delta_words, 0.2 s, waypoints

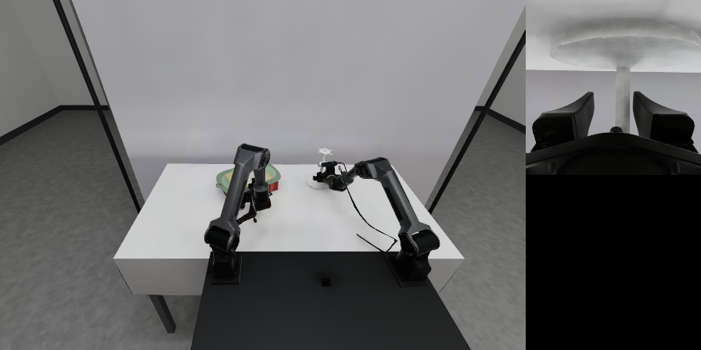R 325 777 1095, -8 39 92, -100 1 -9, 43. L -48 762 943, -19 41 89, 9 91 -40, 39. Camera 833, 0 58 81, 100 0 0

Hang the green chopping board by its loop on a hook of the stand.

R left 7 up 5 near 3 tipaway 1 ccw 1 tipleft 1 open 17 L away 2 tipright 1 close 39
